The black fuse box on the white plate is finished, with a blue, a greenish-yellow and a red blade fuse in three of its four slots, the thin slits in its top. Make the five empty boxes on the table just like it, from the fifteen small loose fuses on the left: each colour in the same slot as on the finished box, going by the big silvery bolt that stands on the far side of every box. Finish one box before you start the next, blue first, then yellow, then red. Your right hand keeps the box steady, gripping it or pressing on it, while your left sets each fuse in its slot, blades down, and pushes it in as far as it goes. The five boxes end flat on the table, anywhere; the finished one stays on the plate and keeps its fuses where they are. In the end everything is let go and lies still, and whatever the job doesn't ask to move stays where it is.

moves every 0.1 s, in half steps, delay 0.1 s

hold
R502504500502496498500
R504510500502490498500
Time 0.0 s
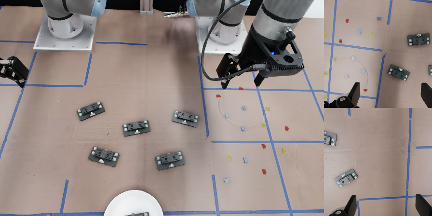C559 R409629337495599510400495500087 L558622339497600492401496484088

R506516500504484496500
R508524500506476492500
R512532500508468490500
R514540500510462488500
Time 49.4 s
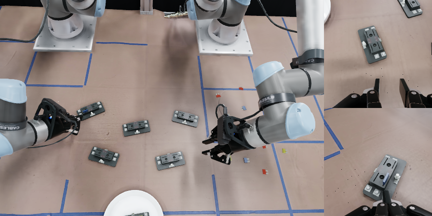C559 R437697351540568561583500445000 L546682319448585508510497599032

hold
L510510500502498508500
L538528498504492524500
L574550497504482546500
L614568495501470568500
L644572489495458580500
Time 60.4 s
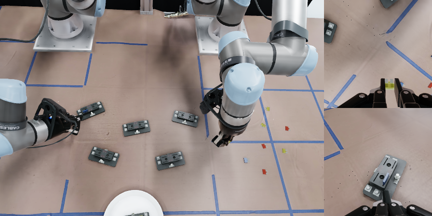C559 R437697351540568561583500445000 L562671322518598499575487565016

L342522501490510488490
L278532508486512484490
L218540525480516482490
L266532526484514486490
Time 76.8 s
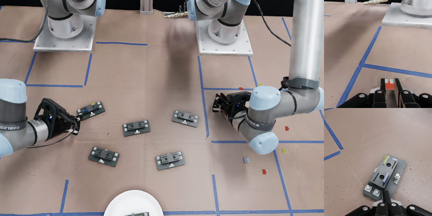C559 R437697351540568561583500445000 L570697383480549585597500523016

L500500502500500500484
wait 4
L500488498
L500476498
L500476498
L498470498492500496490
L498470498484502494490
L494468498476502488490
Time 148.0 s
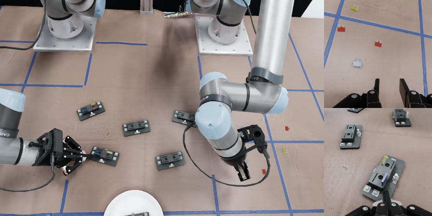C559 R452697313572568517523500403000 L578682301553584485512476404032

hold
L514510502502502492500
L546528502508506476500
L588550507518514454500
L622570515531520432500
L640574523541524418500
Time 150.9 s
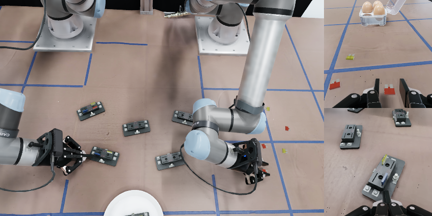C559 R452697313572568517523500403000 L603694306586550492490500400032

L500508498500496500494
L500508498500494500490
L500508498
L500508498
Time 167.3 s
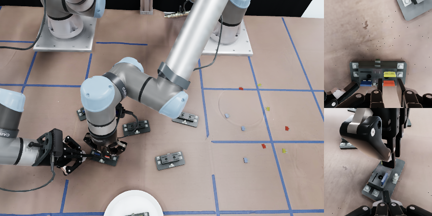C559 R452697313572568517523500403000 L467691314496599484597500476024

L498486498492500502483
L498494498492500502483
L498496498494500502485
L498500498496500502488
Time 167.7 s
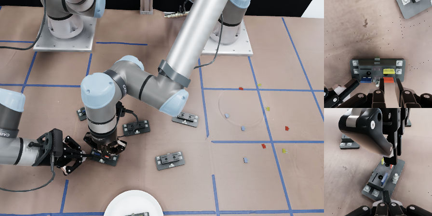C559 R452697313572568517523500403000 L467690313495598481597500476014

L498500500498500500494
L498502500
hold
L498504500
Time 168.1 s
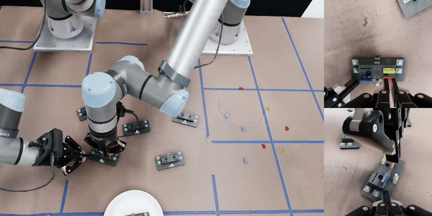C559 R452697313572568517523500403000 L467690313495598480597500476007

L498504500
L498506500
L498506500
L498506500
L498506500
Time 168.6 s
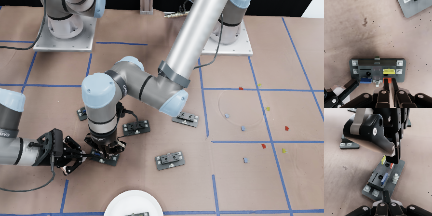C559 R452697313572568517523500403000 L467691313495598480597500476007

L498506500
L500504500
hold
hold
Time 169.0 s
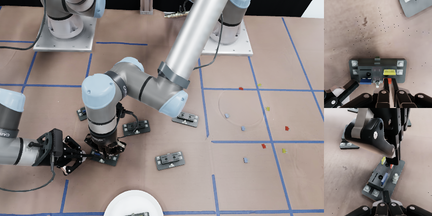C559 R452697313572568517523500403000 L466691313495598480597500476007

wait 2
L500490502500500500525
L500478502500500500525
L500470502500500500525
R500494502 L502460502502508490525
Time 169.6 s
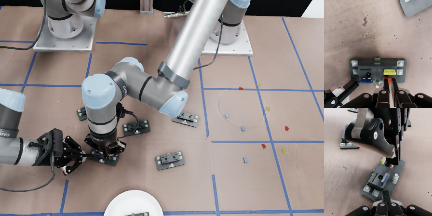C559 R452697313572568517523500403000 L467691313496598481597500476015

R500486502 L504454502504516478517
R492478504 L504460500504518476500
R482470504 L504466500506518476500
R474464504 L504476502506514480500
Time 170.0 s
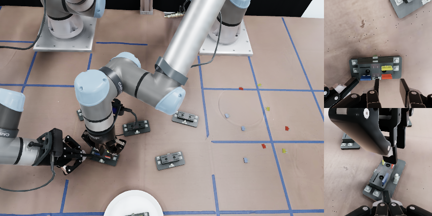C559 R452696314572568517523501403000 L467686313502598482595493471033

R468462504 L504484502506512484500
R466462504 L502486502504510486500
R464462506 L502488502504510488500
R464462506 L502488502504510488500
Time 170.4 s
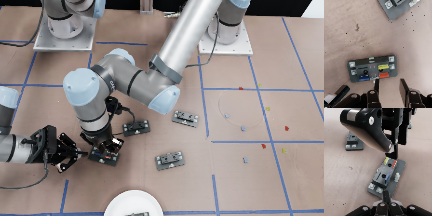C559 R448692314572568517523501403000 L468685314508598484593487466032

R464460506 L502488502504508488500
R472468504 L506480502508516480500
R480476502 L510474504514522472500
R488484500 L514468506518528466500
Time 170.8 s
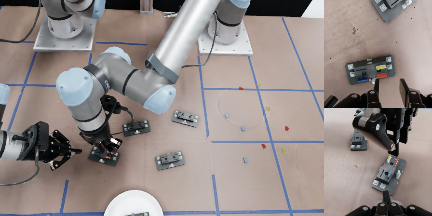C559 R444688315572568517523501403000 L468683314514598486590482461032

R494490500 L518464508522532462500
R498494500 L514470506518526470500
L516470508520526470500
L514470508522526472500
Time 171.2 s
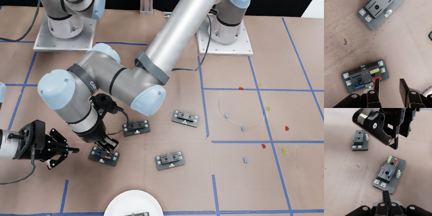C559 R443687315571568517523500403000 L470679315526596492582473449032

L514472506520524476500
L514472506522524476500
L514474506522522478500
L514476506520522478500
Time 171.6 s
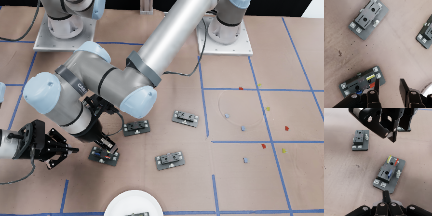C559 R443687315571568517523500403000 L472676315535593497573470439032

L512478506518520482500
L512480506518518484500
L510482506516516486500
L510482506516514486500
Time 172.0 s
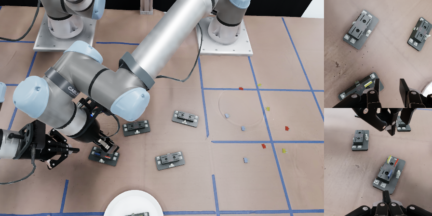C559 R444687315571568517523500403000 L474674316542591501566470431032

L510484506516514488500
L508484504514512488500
L508486504512512490500
L506488504510510492500
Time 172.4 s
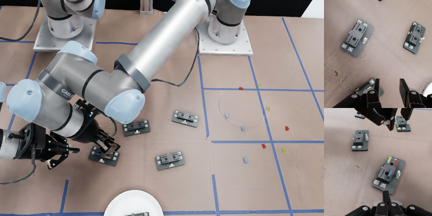C559 R444687315571568517523500403000 L475672317547588505560472426032

L506490504510508494500
L504490504508508494500
L504492502508508494500
L504492502508508494500
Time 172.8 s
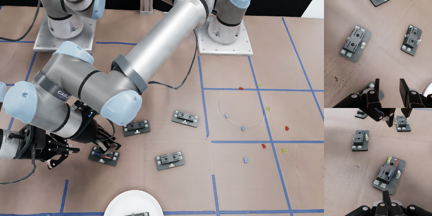C559 R444687315571568517523500403000 L476671317550587506557473422032

L504492502508508494500
L504492502508506494500
L504490502508506494500
L504490502508506496500
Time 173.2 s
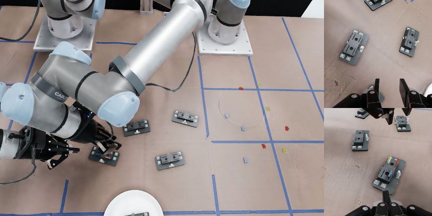C559 R444687315571568517523500403000 L476670317552585508554474420032

L504490504508506496500
L504492504508506496500
L504492504508506494500
L504492502508506494500
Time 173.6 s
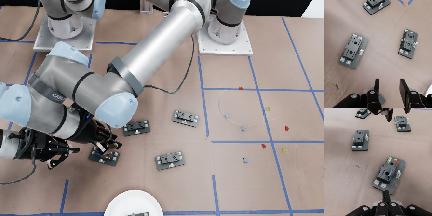C559 R444687315571568517523500403000 L477670318554584509552476418032

L502494502506506496500
L502496500
hold
hold
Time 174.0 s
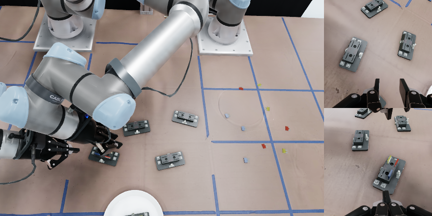C559 R444687315571568517523500403000 L477669318555583510549477416032

hold
hold
L502498500
L514502496
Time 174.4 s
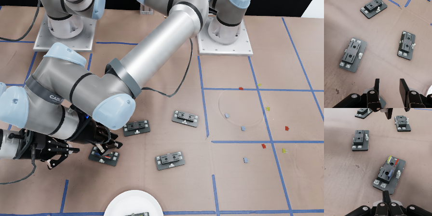C559 R444687315571568517523500403000 L478669318556583510549477416032

L530508490502502498500
L552514484
L578516479504504498500
L602524477506506496500
L626530479508508496500
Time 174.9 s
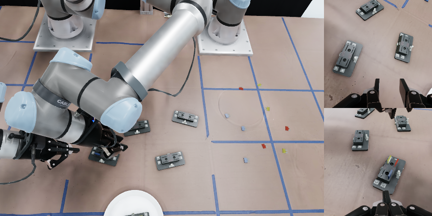C559 R444687315571568517523500403000 L484672316557582511547478415032

L648536485510510494500
L668540496512510494500
L686546510512510492500
L700548526514510492500
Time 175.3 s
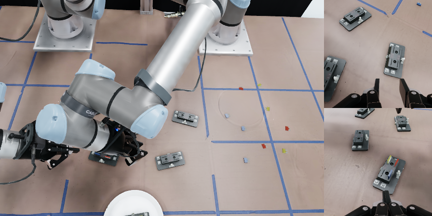C559 R444687315571568517523500403000 L502676314559580512543481412032

L710550546514512492500
L715552566516512492500
L717552588516512492500
L715550606518512492500
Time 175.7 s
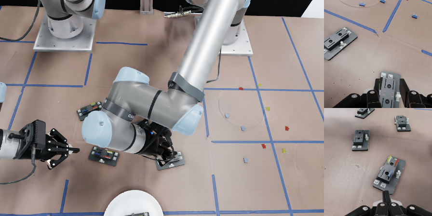C559 R444687315571568517523500403000 L527683319563577514538486409032

L711548624518510492500
L701544636518510492500
L687540646518508492500
L671536650516508494500
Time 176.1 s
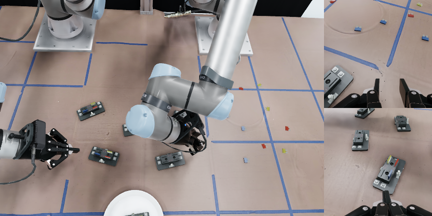C559 R444687315571568517523500403000 L552689334566573517533492406032

L651530647516508494500
L629524637514506496500
L607520623512506496500
L585514603510504498500
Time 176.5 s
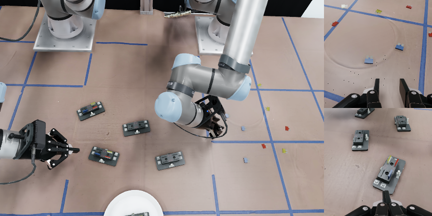C559 R444687315571568517523500403000 L569693351568571520530498405032

L561510577506502498500
L538506550
L522502530
L512500516
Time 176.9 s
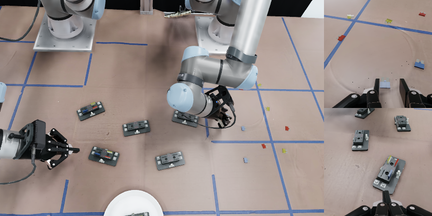C559 R444687315571568517523500403000 L576694359569569521529500404032

L506498508
L504498504
hold
hold
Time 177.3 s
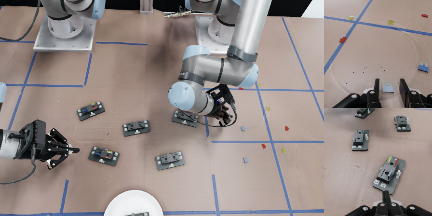C559 R444687315571568517523500403000 L577694360569569521529500404032

hold
R500488500
R500476500
R500476500
R502468500
R506466502
R510464504
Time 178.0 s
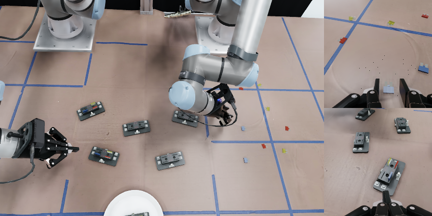C559 R444684315571568517523500403000 L577694360569569521529500404032

R516462508
R514470506
R512478504
R508488504
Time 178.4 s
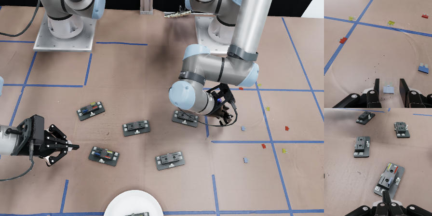C559 R445681316571568517523500403000 L577694360569569521529500404032

R504492502
R504496502
R502496502
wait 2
R524506510498492502500
R580522539498472506500
R647544577496444508500
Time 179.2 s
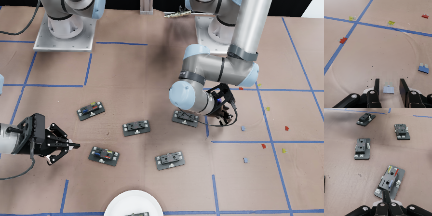C559 R447680317571568518525500403000 L577694360569569521529500404032

R701564614494420512500
R671558600496430510500
R671558612496426508500
R637548597496438506500
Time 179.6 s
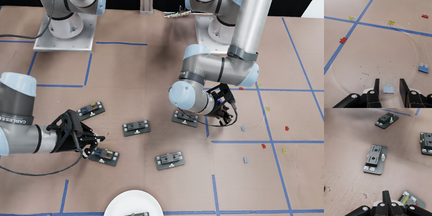C559 R468686328560572536551500414000 L577694360569569521529500404032

R597536573498456504500
R564524549498470502500
R534514526498484502500
R516508514500492502500
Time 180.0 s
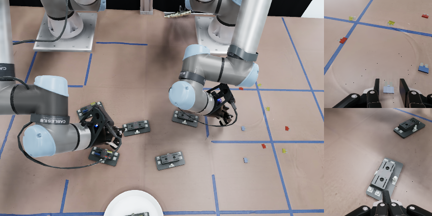C559 R479690337552573545566500424000 L577694360569569521529500404032

R508504506
R504504502
hold
hold
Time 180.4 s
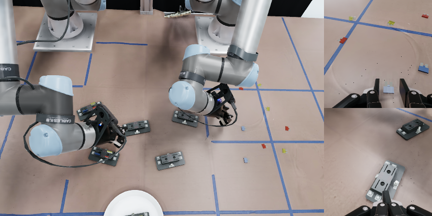C559 R480691338551573546567500426000 L577694360569569521529500404032

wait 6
R500488500
R500474500
R500476500
R500468498498500500500
R500466498496500502500
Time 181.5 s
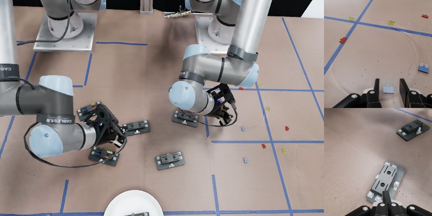C559 R480689338550573546567501426000 L577694360569569521529500404032

R500462498494500504500
R500460498494500504500
R500468498494500504500
R500476498
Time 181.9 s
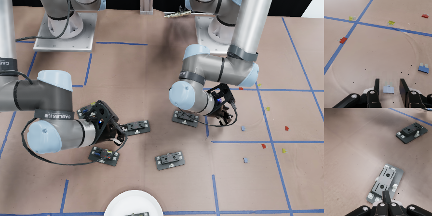C559 R480685337549575545567500426000 L577694360569569521529500404032

R500486500
R500490500
R500494500
R500496500
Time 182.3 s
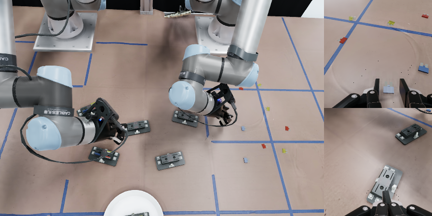C559 R480684337549575544567500426000 L577694360569569521529500404032

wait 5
R500516498500498502500
R500548498496498504500
R500566498496498506500
R500562500496500506500
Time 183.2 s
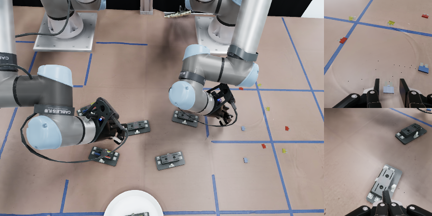C559 R480686337548577543567499426000 L577694360569569521529500404032

R500546500
R500530500
R500518500
R500512502
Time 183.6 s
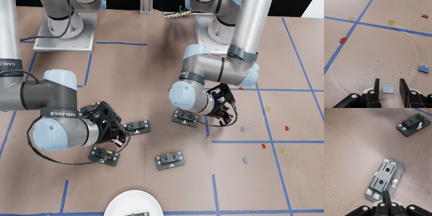C559 R480691337547578542567500426000 L577694360569569521529500404032

R500508502
R500506502
R500506502
R500506502
R500504500
hold
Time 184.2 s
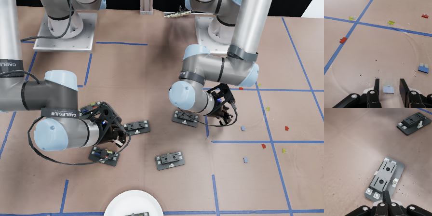C559 R480691337547578542567500426000 L577694360569569521529500404032

hold
hold
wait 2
R500504500 L498504500500502500494
R500508500 L498508500500504500494
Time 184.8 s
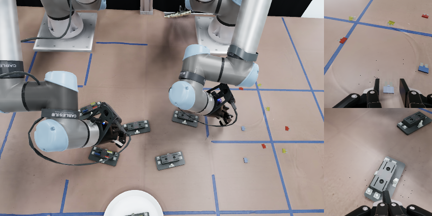C559 R480692337546578542567500426000 L577694360569569521529500404032

R500512500 L498512500500504500494
R500514500 L498514500
R500512500 L498514502
R500512502 L500512502
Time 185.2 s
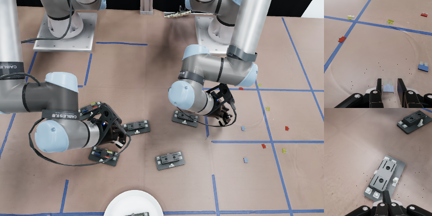C559 R480693337546578542567500426000 L577695360569570520528500404026

R500512502 L500510502
R500512502 L500508502
R500512502 L500508500
R500512502 L500508500
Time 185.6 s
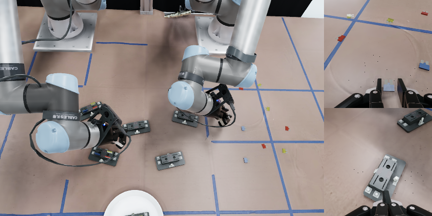C559 R480694337546578542567500426000 L577696360569570520528500404026

R500512502 L500506500
R500510502 L500506500
R500510502 L500506500
R500510502 L500506500
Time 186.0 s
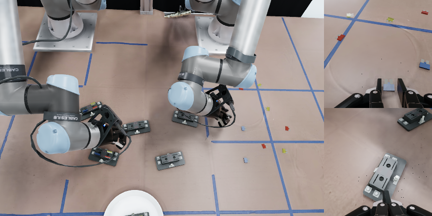C559 R480695337546578542567500426000 L577697360569570520528500404026

R500510502 L500506502
R500510500 L500506502
R500510500 L500506502
R500508500 L500506502
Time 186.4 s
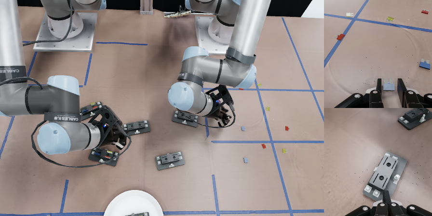C559 R480696337546578542567500426000 L577697360569570520528500404026

R500508502 L500506500
R500506502 L500504500
R500506502
R500504502
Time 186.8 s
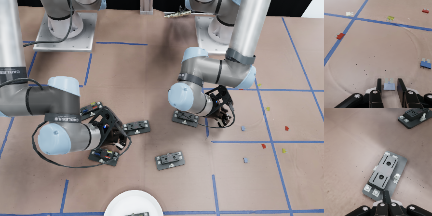C559 R480697337546578542567500426000 L577698360569569520528500404026

R500504502
hold
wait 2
L500500500500502500474
L500500500500502500474
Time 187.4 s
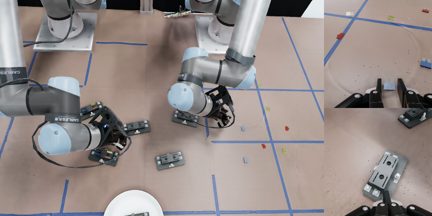C559 R480697337546578542567500426000 L577698360569569520528500404026

L500500500500502500474
hold
L500500500500500500481
L500500500500500500484
